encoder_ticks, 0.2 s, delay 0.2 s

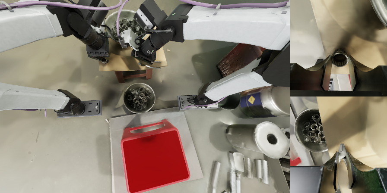R joints 52 89 63 -36 -16 -27, 192 -18 290, 7 52 -85, 99 -12 1, 16. L joints -36 79 58 -51 -12 -32, 224 165 293, 36 -2 -93, -5 -100 0, 34. Camera -94 7 740, 25 -6 -97, -7 -100 4
2637,3059,2765,1639,1869,1737,16,1636,2944,2704,1469,1916,1686,34

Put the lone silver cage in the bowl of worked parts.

2602,2902,2720,1626,1862,1722,0,1591,2801,2699,1458,1905,1667,27
